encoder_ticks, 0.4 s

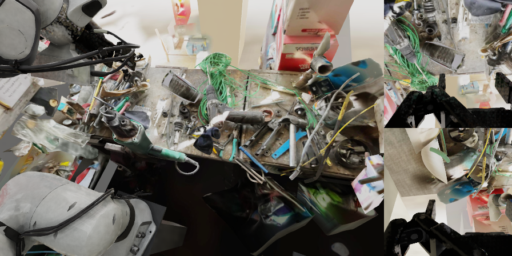R joints -6 -63 -6 -160 -1 126 -10, 349 -368 392, 49 0 -87, 3 100 1, 88. L joints -2 -55 7 -157 7 123 -4, 359 342 363, 36 3 -93, -4 100 2, 67. Camera 61 -8 700, 41 27 -87, 31 -94 -15
1977,1329,1983,228,2038,3482,1932,88,2027,1418,2123,261,2123,3453,2007,67

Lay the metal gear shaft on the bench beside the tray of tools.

1977,1329,1983,228,2038,3482,1932,88,2010,1812,2031,448,2088,3332,1857,52
